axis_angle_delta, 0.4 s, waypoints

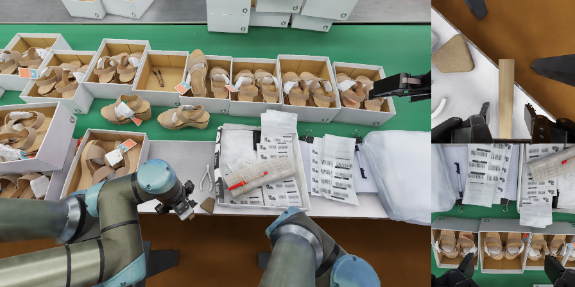R 373 -376 406, 46 0 -89, 2 100 1, 87. L 206 138 28, 0 0 -100, -67 74 0, 47. Camera 68 -3 757, 46 2 -89, 3 -100 -1

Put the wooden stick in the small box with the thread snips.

left position: 0.0 0.0 -1.4; rotation: 0.92 0.37 -0.10 0.1; gripper: 4.7
